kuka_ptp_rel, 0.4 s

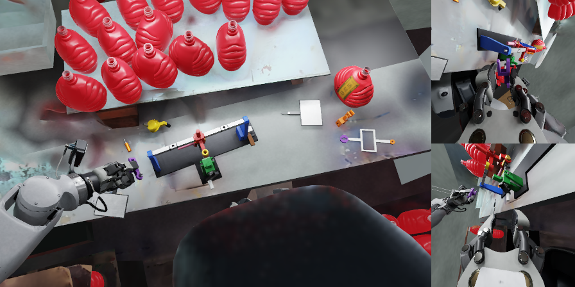R joints -94 -43 32 -111 -5 0 -30, 283 -56 91, 81 53 -25, 6 -50 -87, 35. L joints 6 -25 17 -97 -60 5 -28, 433 189 172, 29 -69 -66, 28 -60 75, 25. Camera 163 35 1042, 31 -8 -95, -26 -97 0

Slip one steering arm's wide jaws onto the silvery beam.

R: GRIP(36.2)
L: PTP_REL {A1 2.90, A2 0.85, A3 -1.39, A4 -5.03, A5 -4.61, A6 -4.12, A7 3.39}
L: GRIP(0.0)
